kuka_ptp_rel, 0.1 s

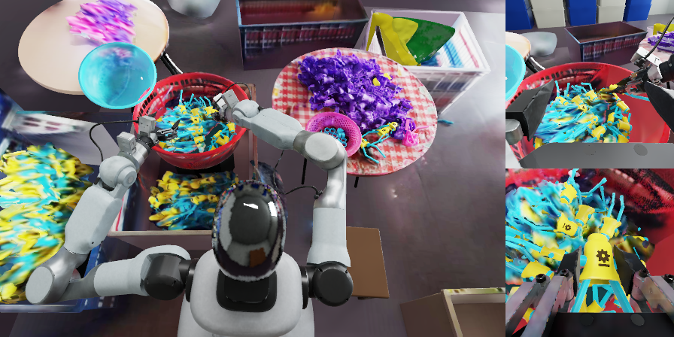R joints -136 -88 92 58 118 -26 5, 720 200 28, 53 52 -67, 71 -70 1, 34. L joints 83 -16 -71 -124 -87 34 -10, 540 330 215, 93 -25 -25, -27 -96 -2, 92. Camera -100 -6 1044, 47 1 -88, 6 -100 2

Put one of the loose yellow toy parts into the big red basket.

R: PTP_REL {A1 -1.33, A2 -1.00, A3 -0.42, A4 -1.54, A5 -0.03, A6 -0.03, A7 -0.24}
R: GRIP(0.0)
